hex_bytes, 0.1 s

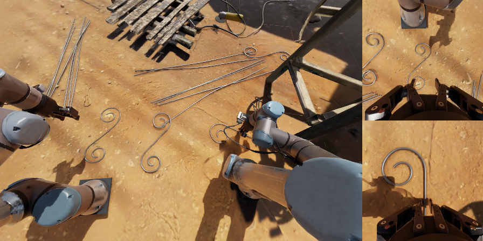R 407 771 248, 0 100 0, 48 0 88, 24. L -502 560 237, -2 100 5, -100 -2 -3, 60. Camera 788, 3 92 38, 100 -3 0

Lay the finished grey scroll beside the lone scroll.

8067FC804800800800BA08008008008008008004FA
